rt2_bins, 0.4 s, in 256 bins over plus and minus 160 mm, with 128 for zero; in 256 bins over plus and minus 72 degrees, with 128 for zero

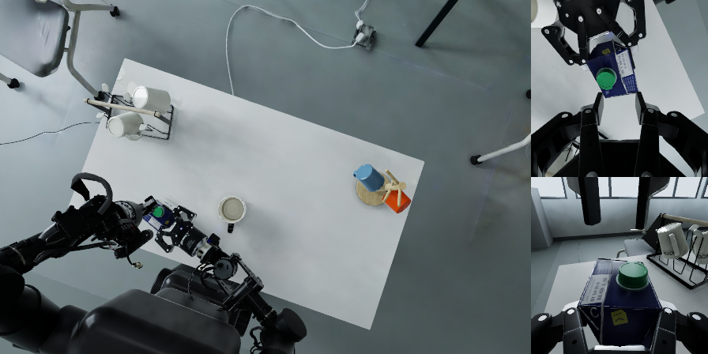R 248 183 134, 27 95 -17, 96 -28 0, 63. L 249 201 217, 0 0 -100, -82 58 0, 43. Camera 397 -110 1208, 6 2 -100, 32 -95 0

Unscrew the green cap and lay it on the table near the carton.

0 128 128 128 128 128 128 84 139 113 101 128 128 128 126
